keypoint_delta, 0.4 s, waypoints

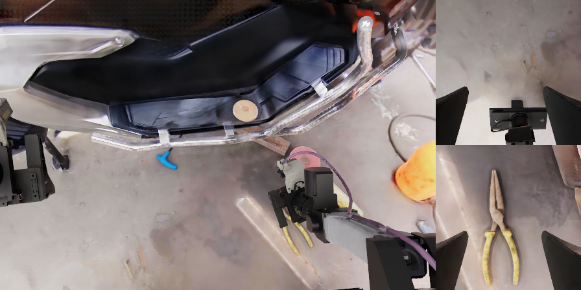R 206 827 250, -20 83 52, 92 -3 40, 86. L -332 485 177, -6 88 48, 99 0 13, 87. Camera 899, 0 88 48, 100 0 0

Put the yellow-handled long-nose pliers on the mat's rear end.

R501513488490503479493511492 L500500500
